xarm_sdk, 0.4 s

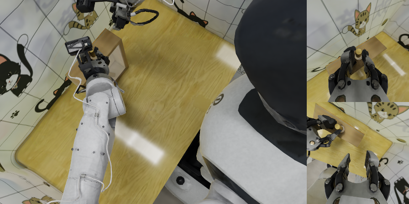R 510 -73 380, 35 16 -92, 50 -87 4, 45. L 546 37 304, 74 -51 -43, -57 -82 0, 17. Camera 181 196 1023, 13 -19 -97, -81 -58 0
right.set_servo_cartesian([510.3, -73.5, 380.4, 177.4, -22.3, 30.8])
right.set_gripper_position(320)
left.set_servo_cartesian([546.3, 37.0, 303.8, -179.7, -64.5, -34.9])
left.set_gripper_position(123)

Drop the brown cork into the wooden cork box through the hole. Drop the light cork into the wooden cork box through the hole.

right.set_servo_cartesian([510.4, -73.7, 380.6, 177.4, -22.3, 30.8])
right.set_gripper_position(318)
left.set_servo_cartesian([545.1, 36.8, 296.6, -179.8, -64.4, -35.1])
left.set_gripper_position(0)
